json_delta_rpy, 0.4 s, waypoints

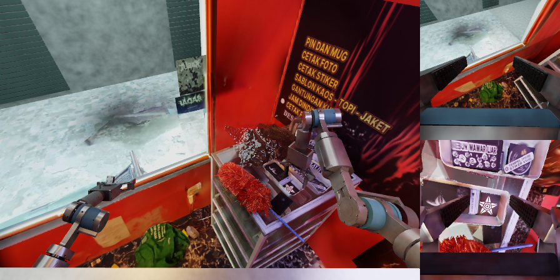R 563 -377 274, -1 -17 -98, -76 -64 12, 81. L 579 402 255, 75 2 -66, 1 -100 -2, 92. Base. Camera 50 -2 1038, 71 1 -70, 0 -100 -1

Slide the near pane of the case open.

{"right": {"position": {"x": -12.5, "y": -5.0, "z": 27.8}, "rotation": {"roll": -0.4, "pitch": -9.8, "yaw": 1.6}, "grip": 0.45}, "left": {"position": {"x": -0.1, "y": 0.0, "z": 0.1}, "rotation": {"roll": 0.0, "pitch": 0.1, "yaw": 0.1}}, "base": {"forward": 0.1, "left": 0.0, "turn_left": 0.0}}
